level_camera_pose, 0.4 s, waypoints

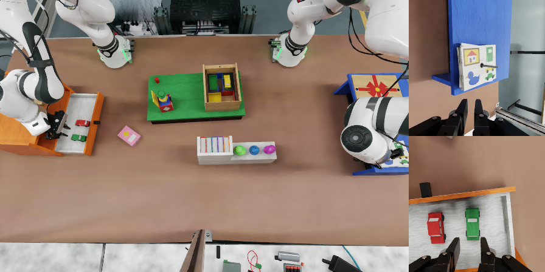R -676 914 334, 1 100 0, -15 0 -99, 32. L 650 756 164, 74 67 0, 67 -74 1, 14. Camera 1049, -1 95 32, 100 1 0
R331728333501600500485500401032 L662689291574567500567426501014

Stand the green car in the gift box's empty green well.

R332740334501600500485500401050 L663689291574567500567426501014
